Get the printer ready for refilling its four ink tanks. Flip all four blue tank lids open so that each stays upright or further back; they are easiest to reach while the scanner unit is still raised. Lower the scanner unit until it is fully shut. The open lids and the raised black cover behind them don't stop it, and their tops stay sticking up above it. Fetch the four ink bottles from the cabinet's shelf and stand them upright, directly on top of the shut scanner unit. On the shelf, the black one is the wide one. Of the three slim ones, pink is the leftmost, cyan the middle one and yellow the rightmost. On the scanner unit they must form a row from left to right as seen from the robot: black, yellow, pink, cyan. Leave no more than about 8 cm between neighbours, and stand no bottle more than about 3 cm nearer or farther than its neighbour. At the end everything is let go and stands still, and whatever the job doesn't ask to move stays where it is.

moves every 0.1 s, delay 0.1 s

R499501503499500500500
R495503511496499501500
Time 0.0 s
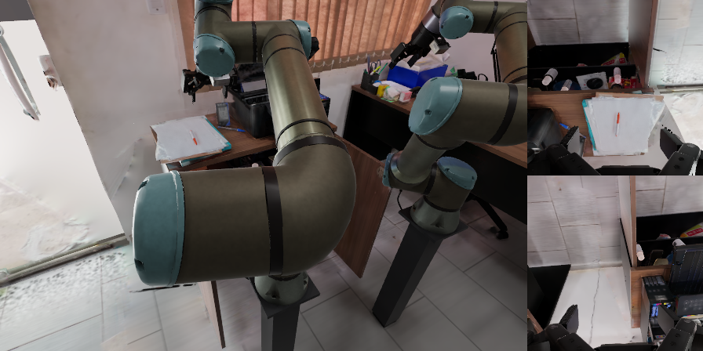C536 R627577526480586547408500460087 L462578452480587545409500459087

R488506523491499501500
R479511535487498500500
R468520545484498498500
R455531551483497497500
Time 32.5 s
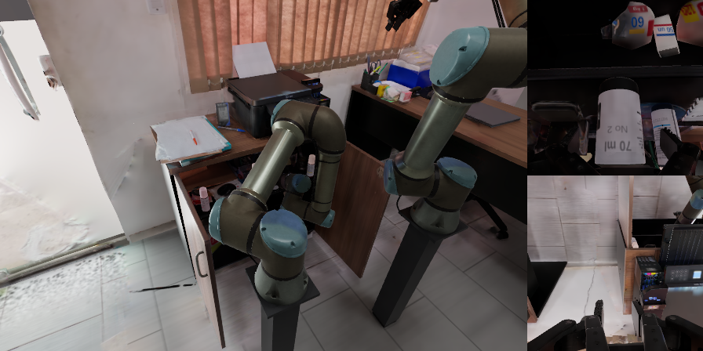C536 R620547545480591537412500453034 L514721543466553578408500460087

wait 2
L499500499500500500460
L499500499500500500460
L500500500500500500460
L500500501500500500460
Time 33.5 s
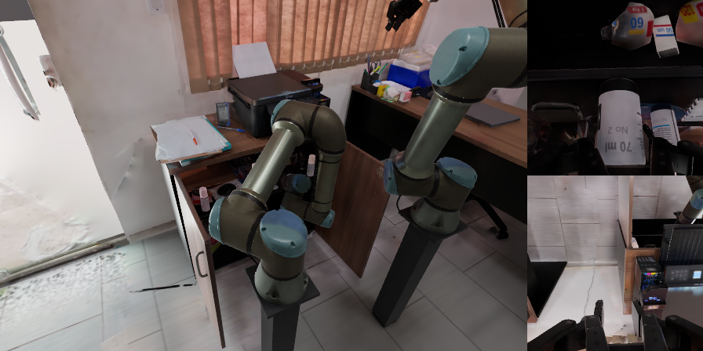C536 R620547545480591537412500453034 L514721543466553578408500461048

L500478489500504500490
L499476485500505500490
L497471476500509500490
L496468470500511500490
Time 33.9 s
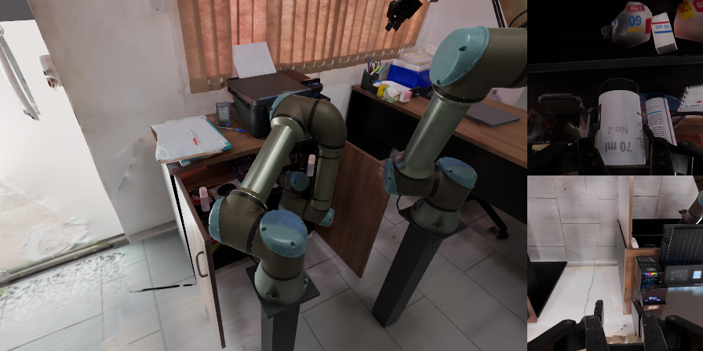C536 R620547545480591537412500453034 L514713537472553580406499467048

L494464461500515500490
L494463457501516500490
L492463454501518500490
L492463454500518499490
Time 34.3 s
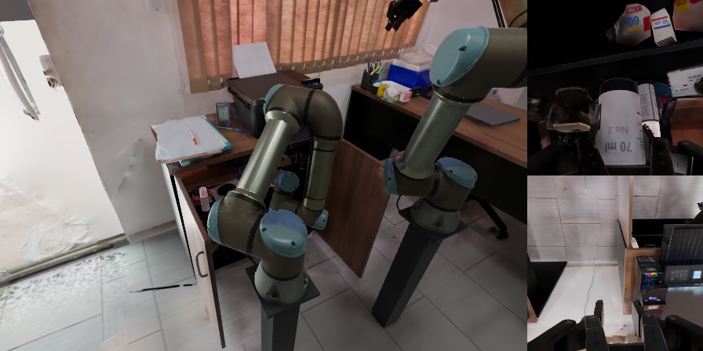C536 R620547545480591537412500453034 L512700522488553584401499486048

L491460457500517500490
L491456460500516500490
L491452466501513500490
L490448470500511499490
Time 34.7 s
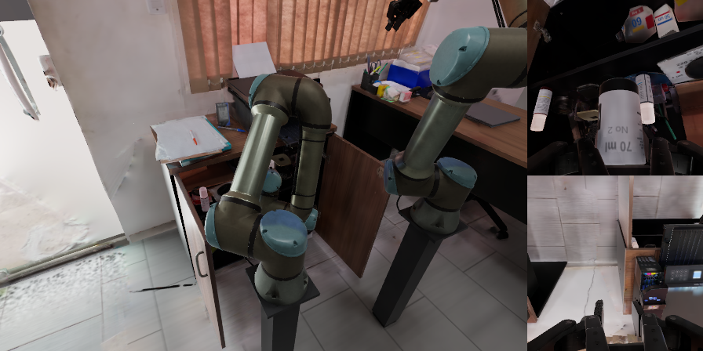C536 R620547545480591537412500453034 L509687508504553585400500505048

L490445478500507500490
L489443483500506500490
L490444490501503500490
L490445494
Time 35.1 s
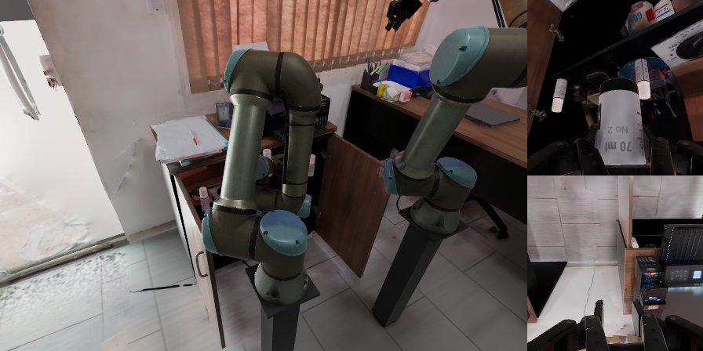C536 R620547545480591537412500453034 L504664500513553584401500515048

L492447499
L491448502500499500490
L491448506500497500490
L490448508500495500490
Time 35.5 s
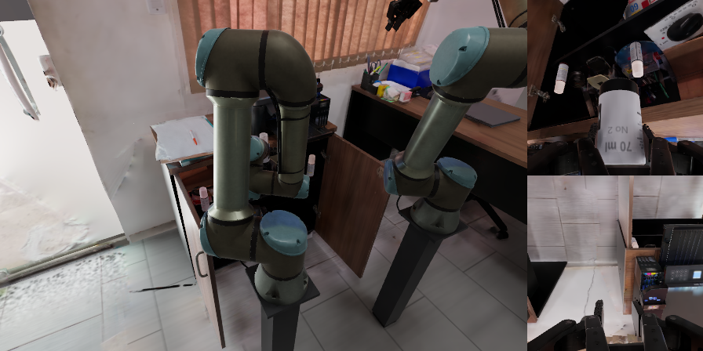C536 R620547545480591537412500453034 L501646500512553584401500514048

L488446511501493500490
L488446513501493500490
L487444516501491500490
L486444518500490500490
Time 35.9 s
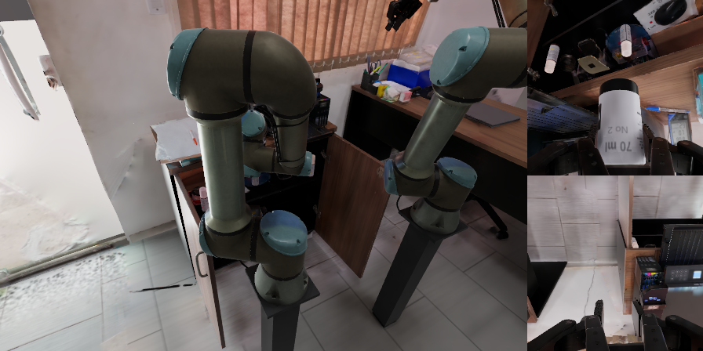C536 R620547545480591537412500453034 L497626505504553585400500505048

L485444521500489500490
L485444522500489500490
L485445524501487500490
L485446524501486500490
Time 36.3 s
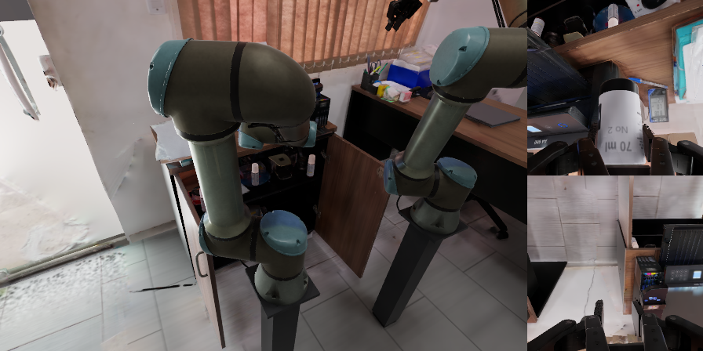C536 R620547545480591537412500453034 L491606512491553584400500490048

L484448526500486500490
L484448527500486500490
L490467518500491500490
L496487508500496500490
